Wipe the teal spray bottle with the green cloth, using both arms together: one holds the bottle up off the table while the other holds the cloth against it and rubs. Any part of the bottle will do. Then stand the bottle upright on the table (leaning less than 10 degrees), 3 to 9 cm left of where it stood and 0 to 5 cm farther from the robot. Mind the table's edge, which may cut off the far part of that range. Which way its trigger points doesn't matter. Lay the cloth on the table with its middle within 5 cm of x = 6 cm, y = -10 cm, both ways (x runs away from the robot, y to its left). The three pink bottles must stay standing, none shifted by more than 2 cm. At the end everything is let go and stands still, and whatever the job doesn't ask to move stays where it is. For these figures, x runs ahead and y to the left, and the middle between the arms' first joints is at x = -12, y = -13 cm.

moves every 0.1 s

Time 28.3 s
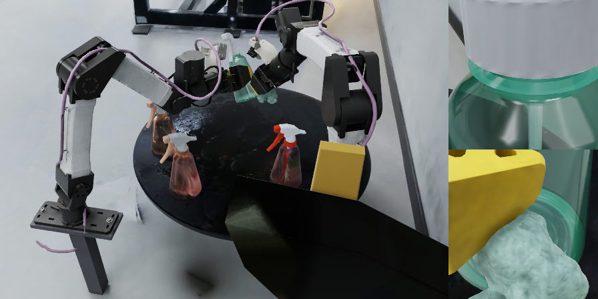C539 R518654510462581544572496570043 L508651523577507564558450436061

R502523491 L501503499
R503519490 L501497499
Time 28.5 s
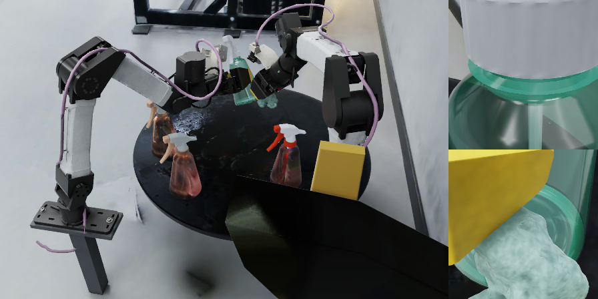C539 R519657509462581544572496570043 L508652523577510563559450436061

R501515491 L501494500
R501513493 L500493500
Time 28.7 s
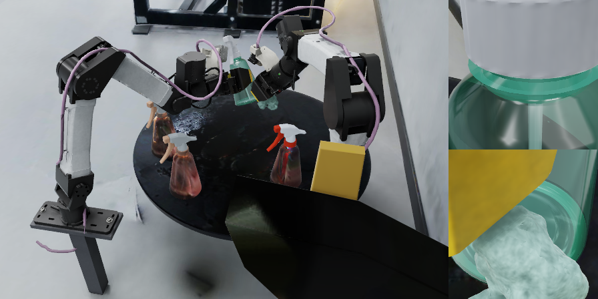C539 R519657509461581545572496570043 L508652523577510563558450436061

R498509496 L500493501
R496506498 L499494501
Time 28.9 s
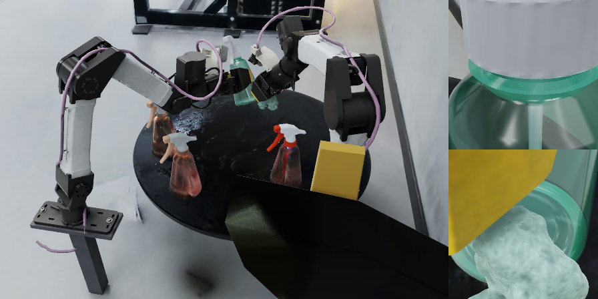C539 R519657508461581545572496570042 L509652523577510563558450436061

R494501501 L499494501
R492497504 L500494501
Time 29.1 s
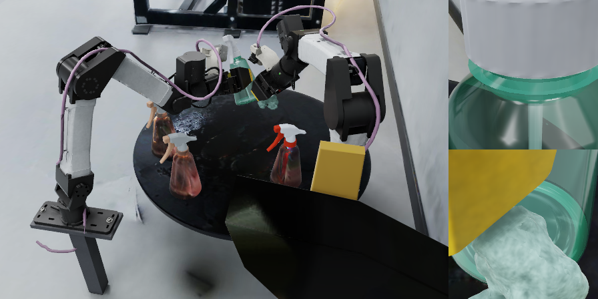C539 R519656509461580545572495570042 L509651523577508563558450435061

R491496507 L499496501
R490501507496500499500
